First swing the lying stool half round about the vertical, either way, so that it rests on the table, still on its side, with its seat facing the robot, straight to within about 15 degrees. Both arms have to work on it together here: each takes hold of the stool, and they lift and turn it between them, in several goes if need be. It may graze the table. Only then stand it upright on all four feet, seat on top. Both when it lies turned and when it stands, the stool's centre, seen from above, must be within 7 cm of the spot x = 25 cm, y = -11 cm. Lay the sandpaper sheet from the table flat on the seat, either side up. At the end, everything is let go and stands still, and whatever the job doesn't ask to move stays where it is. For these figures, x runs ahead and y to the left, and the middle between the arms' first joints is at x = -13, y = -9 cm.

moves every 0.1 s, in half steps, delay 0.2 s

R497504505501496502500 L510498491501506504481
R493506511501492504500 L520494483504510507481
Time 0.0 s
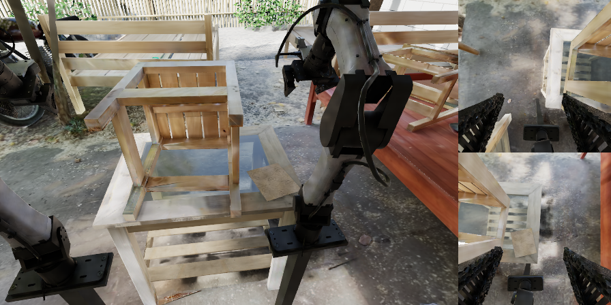C536 R555566417493587548599500515094 L377569388490588546598501520094

R485512519504486505500 L535490466508518512489
R479516527505478509500 L551478455514528519500
R473520536508472512500 L560470445518536524500
R471520542509470514500 L562470443521538527500
R476512537510474512500 L544480459515530521500
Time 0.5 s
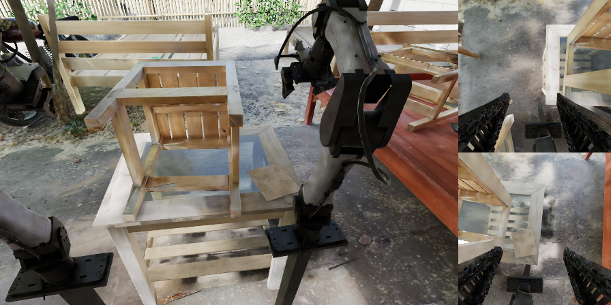C536 R553569419488587547598502522094 L384568381491586550599506509076

R472512538511472513500 L542484460515530521500
R471512541513470515500 L546486458513534523500
R468518544512466517500 L555486449517540526500
R464520547512464517500 L554478443521542527500
R462520547514462517500 L544480446523540526500
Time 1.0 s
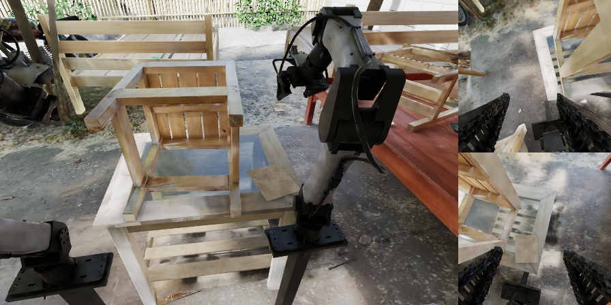C536 R549573425475585547593507536094 L396565372494579560597518486076

R462518545516462518500 L538486453520540525500
R464518545516462518500 L533490458520538523500
R464516545516462518500 L531492465520538523500
R464516545515462521500 L530492474519538521500
R463518543515460521500 L527490479521534521500
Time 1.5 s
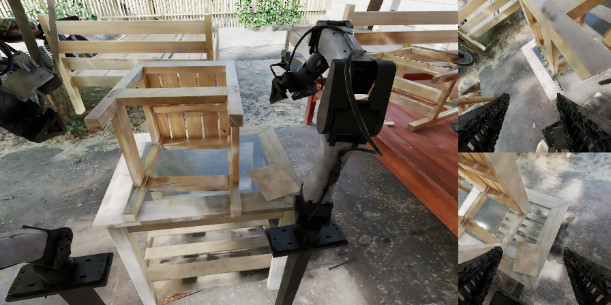C536 R544578432461580545584512552094 L406561362504570572587533463076

R462518539515462521500 L529492491521528519500
R461518537515462521500 L535492499522528518500
R461518537517462520500 L533488511529514518500
R461518535515462522500 L539484517533510519500
R459518536515462522500 L553482523538506522500
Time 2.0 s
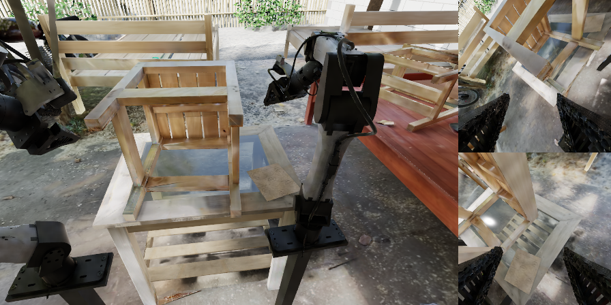C536 R539583440446574539571516568094 L418560358524562575563549439076

R459514536517460522500 L554482531543498524500
R457510537518460524500 L550482539546490527500
R457502537520462523500 L551480543548488527500
R455496537522462524500 L545478551548484527500
R454496535522462524500 L544480553547484529500
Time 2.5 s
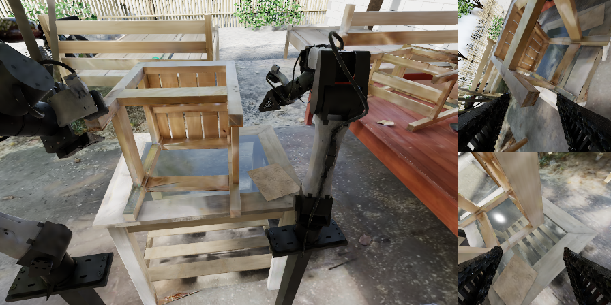C536 R534593447431567529553519582094 L433560362522549584543572446076

R452498534522462524500 L539482557547484529500
R451502532520462525500 L531482559546482532500
R452502528519462526500 L525480561546480532500
R451502526517462526500 L523476560545480530500
R450504516513464527500 L517474553542478529500
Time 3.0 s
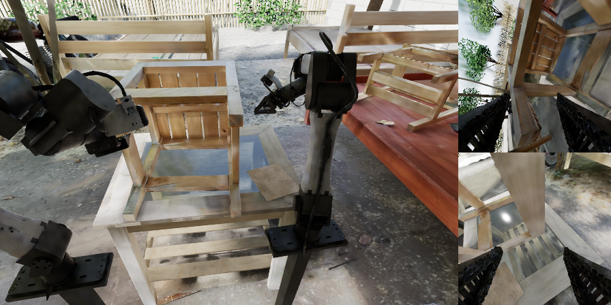C536 R529597454422559522536514592094 L441562371507534594528590465076

R448506508511464528500 L511468547539478525500
R448504502509466529500 L506462540534478521500
R451500498506468527500 L502466533528480516500
R460494494503474524500 L497466524523482512500
R465490488501478523500 L493470519517484507500
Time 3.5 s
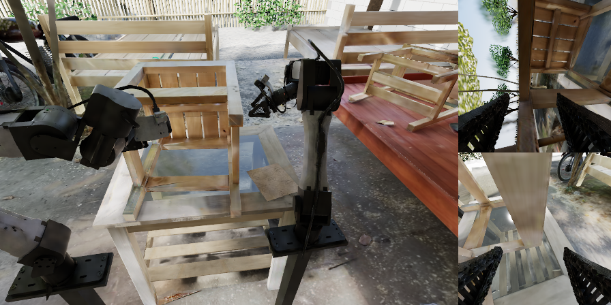C536 R521603462414549510514505599094 L446563381492513599507599488076

R468490485498482521500 L492474515514486506500
R470490484496484522500 L491480511512488505500
R471492486494486521500 L490486509510488505500
R472492486494488521500 L492486509508488504500
R472490486493488519500 L490486509508490504500
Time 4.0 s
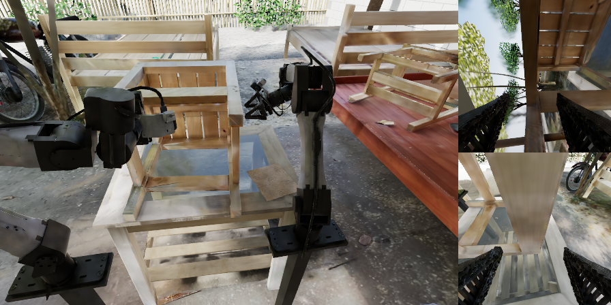C536 R517604462411545503503499600094 L446561383487505599501600495076

R472490486491488519500 L490490507507490502500
R477488486491492518500 L490494503504492501500
R484488484488496516500 L492492502504494499500
R488486483488498514500 L494494500
R491486484485498513500 L494496500
